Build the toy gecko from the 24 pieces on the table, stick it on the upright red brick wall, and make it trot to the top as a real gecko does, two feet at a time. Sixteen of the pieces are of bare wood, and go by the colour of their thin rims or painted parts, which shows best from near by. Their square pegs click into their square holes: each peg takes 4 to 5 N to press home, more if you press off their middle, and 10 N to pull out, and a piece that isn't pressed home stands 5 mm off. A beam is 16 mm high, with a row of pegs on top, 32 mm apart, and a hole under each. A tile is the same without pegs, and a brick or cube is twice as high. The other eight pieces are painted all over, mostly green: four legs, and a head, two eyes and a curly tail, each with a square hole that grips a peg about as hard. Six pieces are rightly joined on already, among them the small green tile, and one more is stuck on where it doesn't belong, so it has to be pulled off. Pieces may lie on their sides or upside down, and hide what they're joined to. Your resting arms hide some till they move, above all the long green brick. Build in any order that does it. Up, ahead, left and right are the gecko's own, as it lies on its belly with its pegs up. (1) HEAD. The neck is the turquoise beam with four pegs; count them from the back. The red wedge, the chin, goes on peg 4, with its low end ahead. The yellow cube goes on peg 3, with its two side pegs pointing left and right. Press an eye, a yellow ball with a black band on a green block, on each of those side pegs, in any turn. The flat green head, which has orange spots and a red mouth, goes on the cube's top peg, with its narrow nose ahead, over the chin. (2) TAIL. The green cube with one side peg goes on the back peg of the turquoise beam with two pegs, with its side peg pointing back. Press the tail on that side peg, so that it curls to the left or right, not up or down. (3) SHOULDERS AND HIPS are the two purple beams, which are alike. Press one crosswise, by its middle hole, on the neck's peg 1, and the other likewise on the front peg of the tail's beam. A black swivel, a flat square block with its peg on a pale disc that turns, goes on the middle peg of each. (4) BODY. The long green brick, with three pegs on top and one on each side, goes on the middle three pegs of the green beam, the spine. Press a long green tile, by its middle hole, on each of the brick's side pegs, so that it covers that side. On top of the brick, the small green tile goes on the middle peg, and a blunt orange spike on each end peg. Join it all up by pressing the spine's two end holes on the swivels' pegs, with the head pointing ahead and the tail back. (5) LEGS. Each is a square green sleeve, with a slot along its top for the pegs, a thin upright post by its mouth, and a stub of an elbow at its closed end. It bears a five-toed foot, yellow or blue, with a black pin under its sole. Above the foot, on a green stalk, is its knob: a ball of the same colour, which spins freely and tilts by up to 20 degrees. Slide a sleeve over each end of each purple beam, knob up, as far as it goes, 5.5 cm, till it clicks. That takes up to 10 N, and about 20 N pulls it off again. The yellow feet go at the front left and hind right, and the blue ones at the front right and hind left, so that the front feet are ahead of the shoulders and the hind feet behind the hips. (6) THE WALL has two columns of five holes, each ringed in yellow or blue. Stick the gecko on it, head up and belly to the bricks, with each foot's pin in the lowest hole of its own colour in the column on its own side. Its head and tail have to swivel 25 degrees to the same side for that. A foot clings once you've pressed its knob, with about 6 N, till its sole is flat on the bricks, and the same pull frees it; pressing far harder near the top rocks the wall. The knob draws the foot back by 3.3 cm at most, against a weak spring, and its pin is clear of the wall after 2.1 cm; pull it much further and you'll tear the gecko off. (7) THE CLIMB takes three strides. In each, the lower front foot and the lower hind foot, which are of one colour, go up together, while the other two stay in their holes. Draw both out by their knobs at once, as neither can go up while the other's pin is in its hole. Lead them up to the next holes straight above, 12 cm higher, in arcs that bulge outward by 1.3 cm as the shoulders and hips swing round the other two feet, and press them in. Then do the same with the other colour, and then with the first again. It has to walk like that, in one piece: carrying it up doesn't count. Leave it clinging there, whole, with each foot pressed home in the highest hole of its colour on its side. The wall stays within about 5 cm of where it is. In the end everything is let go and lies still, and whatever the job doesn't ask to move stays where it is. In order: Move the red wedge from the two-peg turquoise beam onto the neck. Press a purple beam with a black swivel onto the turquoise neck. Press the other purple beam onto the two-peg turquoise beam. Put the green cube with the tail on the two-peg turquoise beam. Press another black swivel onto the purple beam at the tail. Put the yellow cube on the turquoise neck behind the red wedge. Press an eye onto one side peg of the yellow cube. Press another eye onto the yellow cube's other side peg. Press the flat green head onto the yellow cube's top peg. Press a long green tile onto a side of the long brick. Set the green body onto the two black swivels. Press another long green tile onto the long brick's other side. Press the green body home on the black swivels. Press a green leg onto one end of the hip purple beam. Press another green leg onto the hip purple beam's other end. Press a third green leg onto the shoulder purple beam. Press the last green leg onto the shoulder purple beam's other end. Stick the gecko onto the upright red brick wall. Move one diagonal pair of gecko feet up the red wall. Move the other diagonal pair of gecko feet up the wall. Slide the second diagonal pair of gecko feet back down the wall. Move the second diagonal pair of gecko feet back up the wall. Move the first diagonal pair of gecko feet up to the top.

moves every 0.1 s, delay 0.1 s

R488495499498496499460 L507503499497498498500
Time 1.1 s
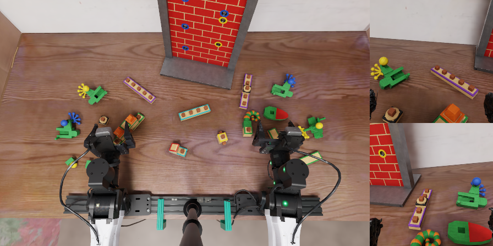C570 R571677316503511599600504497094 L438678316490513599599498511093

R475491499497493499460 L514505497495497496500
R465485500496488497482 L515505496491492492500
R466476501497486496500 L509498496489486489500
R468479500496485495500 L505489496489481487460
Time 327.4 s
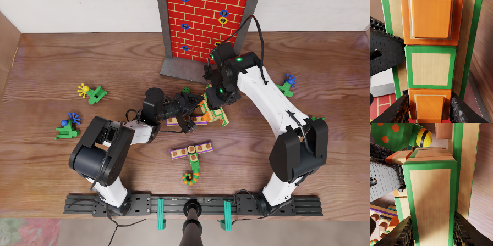C570 R524686334477597499590521539031 L514689341590523538476597498031

L501497501
R500498500 L501497502
R500498500 L500496502
R500498500 L500496502
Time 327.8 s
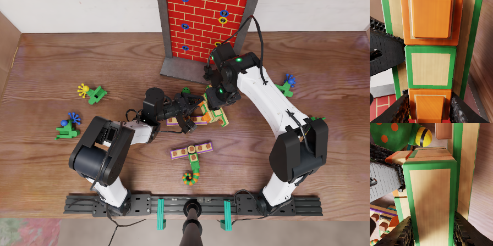C570 R524686334477597499590521538031 L514689341590523538476597498031

R500498500 L501496502
R500498500 L501496502
R500498500502500500514 L500496502
R500498500502500500514 L500496502
R500496500501500500509 L500496503
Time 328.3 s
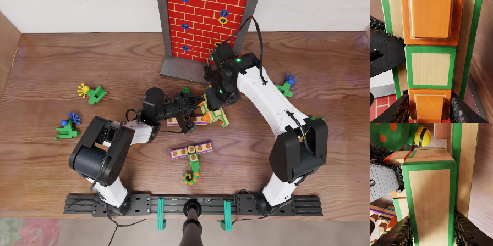C570 R524687334478598499590520538039 L514689341590523538476597498031

R499495500 L501495503
R498495500 L501495503
R498495500 L501495503
R498495500 L500495503
R498495500 L500495503
R501485500 L500495503
R503476500 L501495503
R503467503503499502500 L501495503
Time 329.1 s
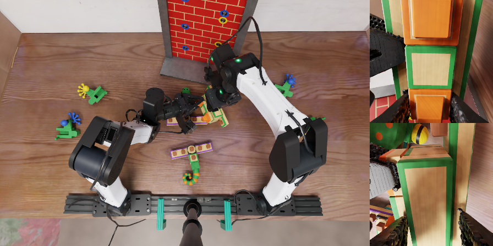C570 R525686331481598496591520537043 L514689341590523537476597498031

R503462509506499503500 L500496502
R506462509505499503500 L500497502
R509463508505498504500 L500497502
R518473511505495506500 L500497502
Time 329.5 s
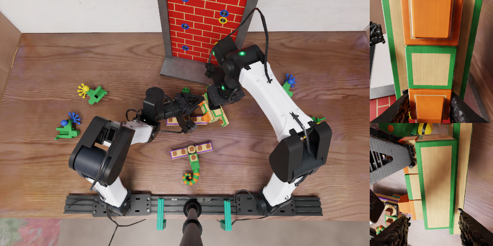C570 R525678331480598496591520538043 L514689341590523537476597499031

R526482512504492508500 L500497502
R530488510503489510500 L500482502
R529489509504486512500 L499467502
R517490507505487510500 L499468502
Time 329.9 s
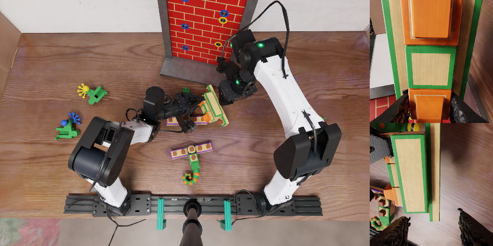C570 R535675333476597495588524541043 L514688341590524537475597497031

R516493505505485511500 L500470501498497498490
R519497503504484513500 L499483498489496498490
R525503501504482516500 L497488496482494498490
R526509499504480518500 L498485498480492496490
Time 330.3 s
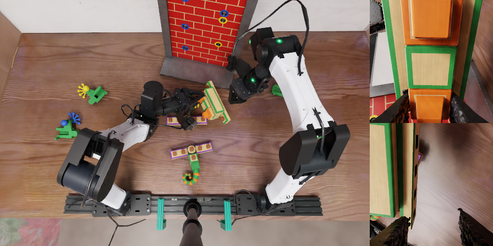C570 R542674335467594495580531551043 L513681341589526537475597491031

R520515495505478519500 L499485498478491496490
R516518495507477521500 L499488497477490496490
R511521494508477522500 L499489496477490496490
R507522494510478523500 L498489496476489496490
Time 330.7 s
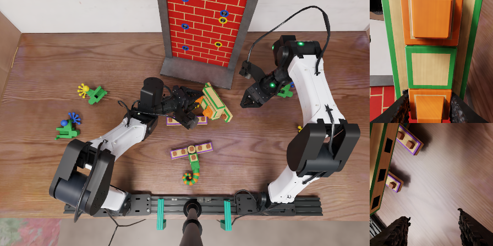C570 R550678332454588490564540565043 L513678339587533537479592467031

R502522494512480524500 L498489495476488496490
R499521494513481524500 L499489495477488496490
R495520493515483524500 L499490495477488496490
R492520493517485524500 L498491495477487497490
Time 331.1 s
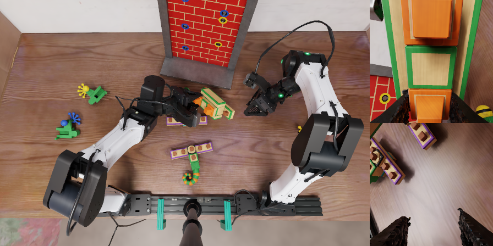C570 R552687329438577488540544580043 L511676336583542535486579440031

R488519491518487524500 L497491494477487497490
R485518491518488524500 L498490494477487497490
R482516490519490524500 L498491494478486497490
R480515491520492524500 L498492494478486498490
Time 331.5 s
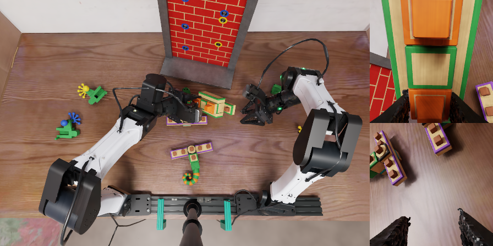C570 R548693325427567490522537590043 L510675333580550534493563423031

R478513490519494523500 L498493493478485498490
R476511491519495522500 L498492493479485498490
R474508491519496521500 L497492493479484499490
R472506491519497520500 L497492493479484499490
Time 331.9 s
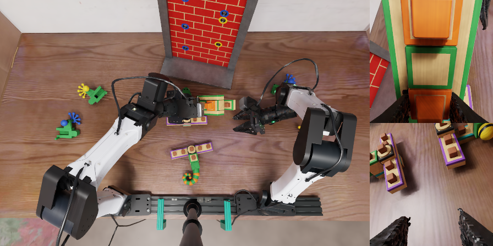C570 R541701321415553497508519598043 L509675329575559531506540408031

R470503490518498519500 L497492493480483499490
R470500490517499519500 L497493493480483499490
R480493494510501515500 L497494492480482500490
R489487496502502511500 L497494492481482501490
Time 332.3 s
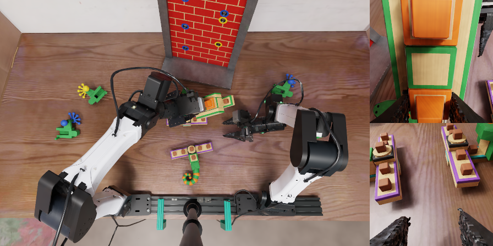C570 R533706317409541502503500600043 L507674326569567527521518404031

R496487501500502508500 L497494492481481501490
R497489501501501506500 L496494493482481501490
R498491501501501505500 L496495493483480502490
R498492502502501504500 L496496492483480502490
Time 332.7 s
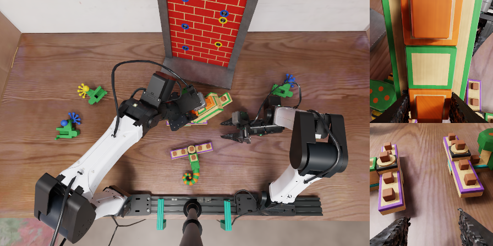C570 R532704317407538503504501600043 L506674322562574524537498407031

R499493502502501504500 L496496492483479503490
R499493501501501504500 L496497493483479503490
R499493501501501504500 L496498493484478504490
R499493501501501504500 L496500493484478505490
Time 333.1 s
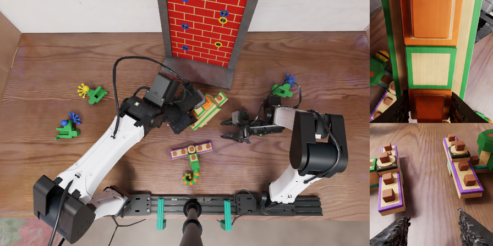C570 R532704317407538503504501600043 L505673318556580521552485416031

R499493501501501504500 L495503493484477506490
R499493501501501504500 L495505495485477506490
R499493501501501503500 L495508495485476507490
R499494501501501503500 L495509494484476508490
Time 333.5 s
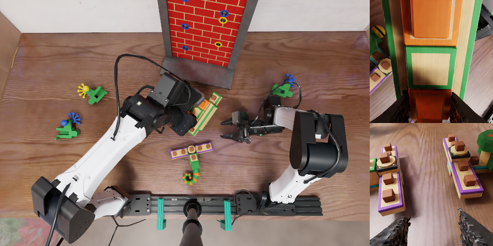C570 R532704317407537503504501600043 L504672314547586518571474435031

R499495501501501503500 L495509494485476509490
R499496500 L495509495487475509490
R499495500 L495509495488475510490
R499496500 L494510495488475510490
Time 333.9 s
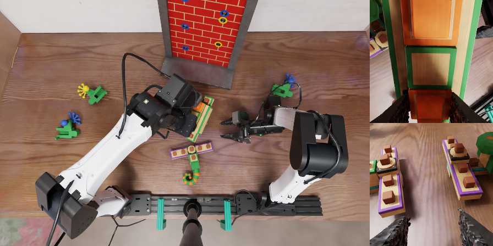C570 R532704317407537503504501600043 L503673311539591513584471453031

R500496501 L494511496489474511490
R500496501 L493511496490474512490
R499496501 L493511497491474512490
R500496501 L493512498492473513490
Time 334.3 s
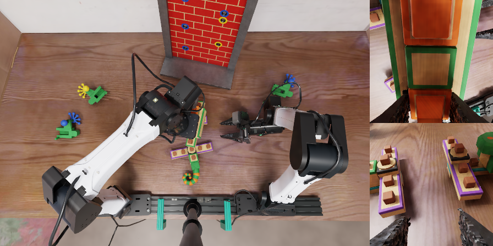C570 R532704317407537504504501600043 L502674307528596509594474477031

R500496501 L493513498494473513490
R499496501 L494514498494473514490
R500496501 L493515499495473515490
R499496500 L494515501497473515490
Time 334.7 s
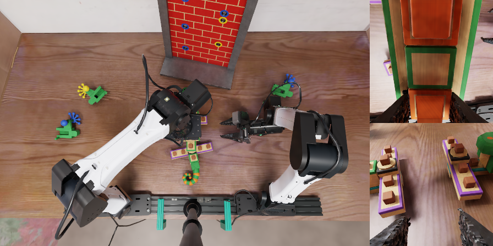C570 R532704317407537504504501600043 L502676305517598505599483503031

R499496501 L494519503498477514490
R500496501 L495520504500482512490
R500495501 L495520505500487510490
R500495501 L494516504501491509490
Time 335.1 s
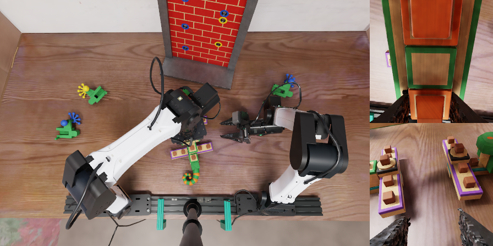C570 R532704317407537504504501600043 L502680304508600503597492523031

R500496501 L494516504501495508490
R500496501 L494517504501497507490
R500496501 L494519503501498507490
R500496501 L493521502500499508490
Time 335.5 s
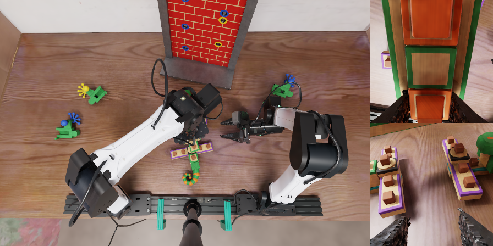C570 R532704317407537504504501600043 L504681306508600505595491528031

R500496501 L491524500499499509490
R500496501 L489523499499500510490
R500497501 L488521498498500510490
R500498501 L488518498499500509490
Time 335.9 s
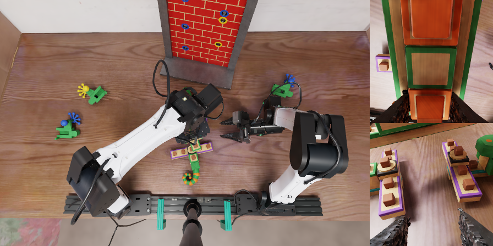C570 R531703317406535504504500600043 L504683306508600506595491529031

L489517498499500509490
L488517498499500509490
L488516498499500509490
L488517498499500509490
L488517498499500509490
L488517498499500509490
L488517498499500509490
L488516498499500509490
L491513498499500507490
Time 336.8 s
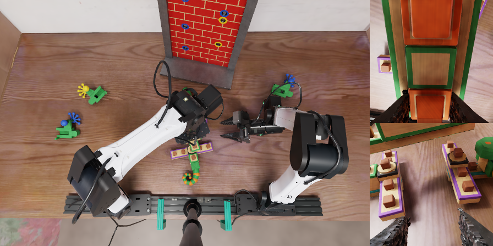C570 R531702317406535504504500600043 L503685306504600505596495529031

L494507499500500505490
L495505499500500503490
L495505499500500503490
L495504499500500503490
